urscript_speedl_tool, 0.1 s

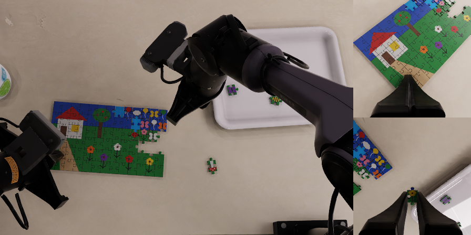R 109 776 263, 1 100 0, 62 -1 78, 13. L -129 821 159, 41 85 33, 66 -3 -75, 0. Camera 836, 9 96 28, 100 -9 0

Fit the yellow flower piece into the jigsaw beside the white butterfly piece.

speedl(in_tool([0.010, -0.098, 0.001, 0.00, 0.00, 0.67]), a=5) # right
rq_move(237) # right
speedl(in_tool([0.000, 0.000, 0.000, 0.00, 0.00, 0.00]), a=5) # left
rq_move(255) # left
